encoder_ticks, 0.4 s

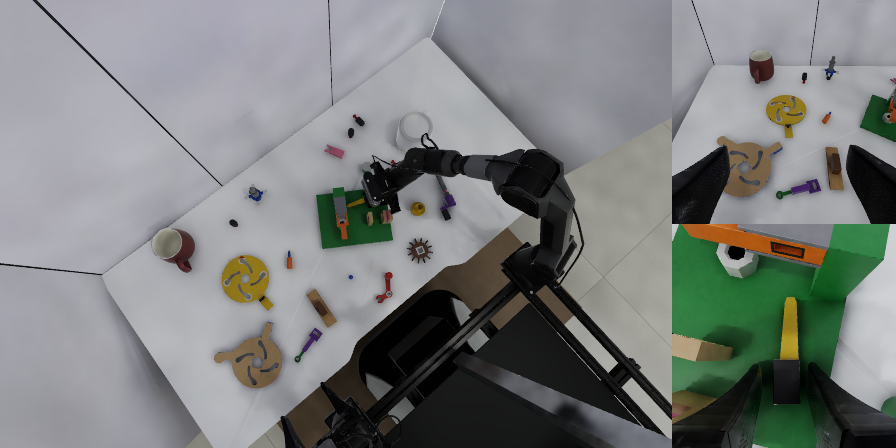R joints 17 123 -70 50 33 -99, 391 -105 27, 15 48 -86, 95 -30 0, 32. L joints -1 5 -30 0 57 0, 123 305 284, 88 0 -48, 0 -100 1, 86. Camera 240 140 1022, 15 -12 -98, -63 -78 0
2238,3451,1257,2611,2425,926,32,2041,2103,1702,2047,2696,2045,86

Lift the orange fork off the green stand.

2214,3395,1274,2571,2463,954,32,1972,2301,1703,1977,2492,2092,28
